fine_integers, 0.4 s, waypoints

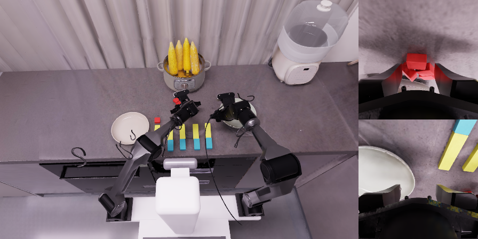R 367 -212 106, 46 6 -88, -13 99 0, 60. L 494 -20 27, 64 13 -76, -27 96 -6, 51. Camera -180 -1 913, 56 1 -83, -3 -100 -3
36745,-21241,10635,-1737,26516,449,6014,49404,-2009,2672,-3600,24100,463,5117

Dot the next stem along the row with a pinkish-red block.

36727,-21239,10609,-1743,26520,445,6014,49637,-1187,1400,-3118,23877,1340,0
